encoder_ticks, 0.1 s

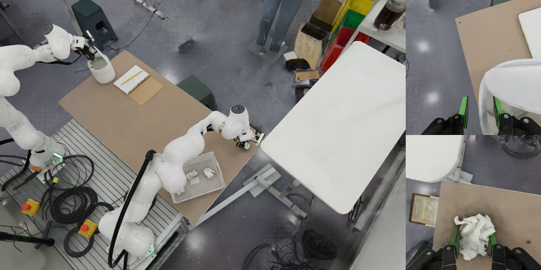R joints 11 54 -26 -61 7 117 75, 782 -533 13, 4 -26 -97, -99 -17 0, 41. L joints -6 3 25 -124 -27 147 53, 608 580 128, 42 -9 -90, -23 -97 0, 37. Camera 137 -758 1449, 33 29 -90, 64 -77 -1
2172,2667,1751,1351,2132,3374,2896,41,1978,2086,2330,633,1743,3721,2647,37

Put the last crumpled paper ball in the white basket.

2172,2667,1751,1351,2132,3374,2896,1,1978,2086,2330,633,1743,3721,2647,37
